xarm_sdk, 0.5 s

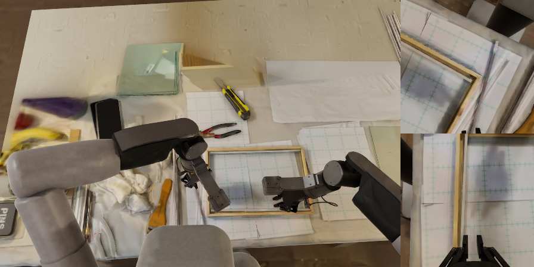R 254 -241 41, 0 42 -91, 100 -3 -2, 13. L 320 -10 59, -8 -7 -99, -47 88 -3, 15. Camera 8 -13 1038, 44 -1 -90, -5 -100 -1
right.set_servo_cartesian([254.1, -240.8, 41.1, -179.0, -25.0, 87.9])
right.set_gripper_position(152)
left.set_servo_cartesian([319.8, -9.7, 58.6, -178.2, -5.9, -152.2])
left.set_gripper_position(176)

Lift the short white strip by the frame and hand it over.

right.set_servo_cartesian([268.5, -232.4, 86.3, -179.9, -25.0, 88.1])
right.set_gripper_position(139)
left.set_servo_cartesian([298.9, -6.4, 57.1, -179.4, -5.3, -161.4])
left.set_gripper_position(162)
